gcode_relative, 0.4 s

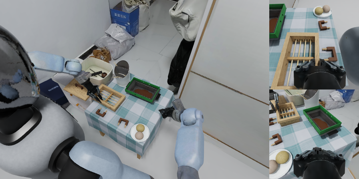R 525 -232 97, 29 63 -72, 91 -42 0, 1. L 415 156 45, -1 -57 -82, -100 2 0, 15. Camera -26 -387 1001, 53 33 -78, 52 -86 0

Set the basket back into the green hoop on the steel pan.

T1 G91 G1 X0.0 Y0.0 Z0.0 A0.0 B0.0 C0.0 S2.0
T2 G91 G1 X-0.2 Y-12.6 Z15.8 A0.0 B0.0 C0.0 S0.0
